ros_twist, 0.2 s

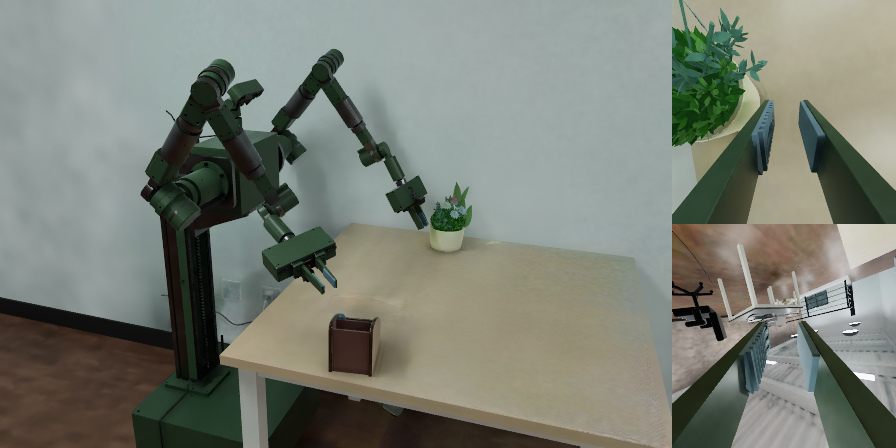R 513 -552 250, 78 -55 -29, 61 77 20, 25. L 547 263 113, 51 -6 -86, -31 -94 -12, 23. Camera 946 -1674 827, -32 88 -34, 94 34 0

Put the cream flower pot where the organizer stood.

right_twist: {linear: {x: 0.000, y: 0.000, z: 0.000}, angular: {x: 0.00, y: 0.00, z: 0.00}}
right_gripper: {position: 0.024}
left_twist: {linear: {x: 0.179, y: 0.110, z: -0.020}, angular: {x: 0.00, y: 0.00, z: 0.00}}
left_gripper: {position: 0.022}
